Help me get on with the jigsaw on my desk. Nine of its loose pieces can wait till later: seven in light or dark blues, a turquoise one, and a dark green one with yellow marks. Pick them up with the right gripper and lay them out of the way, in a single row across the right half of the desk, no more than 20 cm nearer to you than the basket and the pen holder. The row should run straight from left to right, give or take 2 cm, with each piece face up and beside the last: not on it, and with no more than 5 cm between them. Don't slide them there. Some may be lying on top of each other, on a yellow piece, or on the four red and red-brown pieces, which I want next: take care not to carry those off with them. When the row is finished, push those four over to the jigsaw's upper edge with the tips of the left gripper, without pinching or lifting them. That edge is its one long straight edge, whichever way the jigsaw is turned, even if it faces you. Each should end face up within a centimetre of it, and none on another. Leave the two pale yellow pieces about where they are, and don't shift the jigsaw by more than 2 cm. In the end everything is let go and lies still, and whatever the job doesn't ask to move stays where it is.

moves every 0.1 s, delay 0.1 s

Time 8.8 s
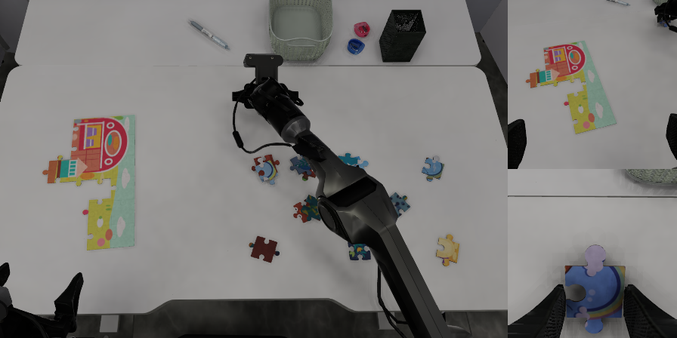C564 R507710399498578562600501501041 L425655281509553584599501489100

R502510494497501499512
R502508496498500499506
hold
R500497500
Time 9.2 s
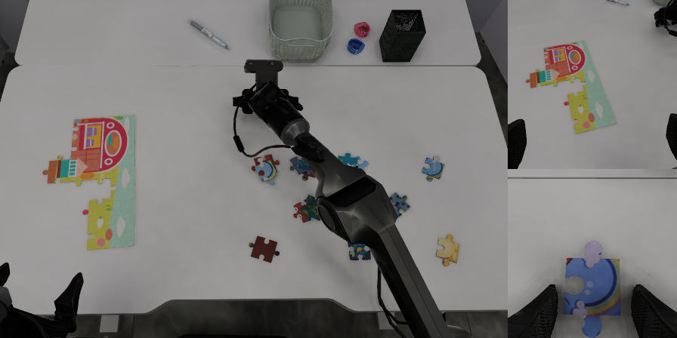C564 R507714397499580560600500501052 L425655281509553584599501489100

R501497500
R501497500
R501497500
R501497500
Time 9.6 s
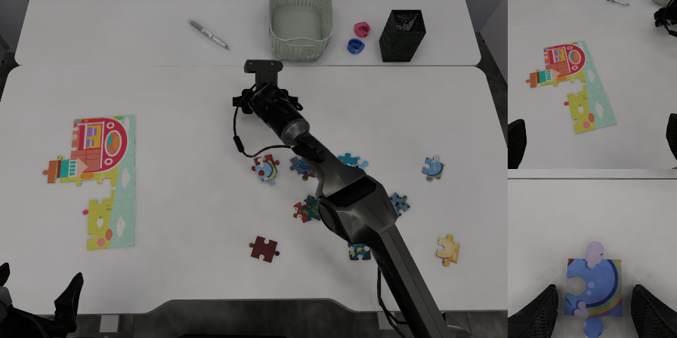C564 R507714398499580560600501501052 L425655281509553584599501489100

R501497500
R501497500
R501497500
R501497500
R502497500
R501497500
R501497500
R501497500
R501497500
R501497500
R501497500
R501497500
R501497500
R501498501
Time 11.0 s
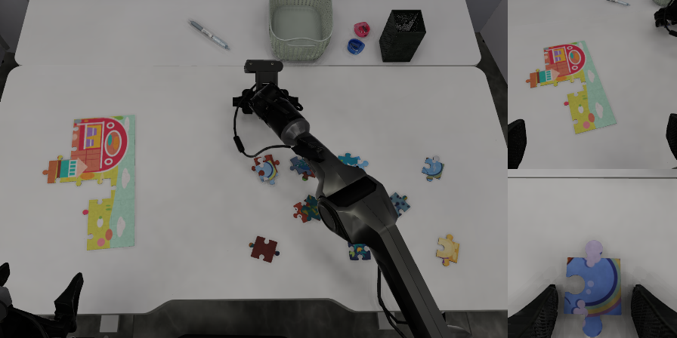C564 R507714397499580560600501501052 L425655281509553584599501489100

R500497501
R500498501
R500498501
R500498501
R500481501
R500465501501499499500
R501460478492494496500
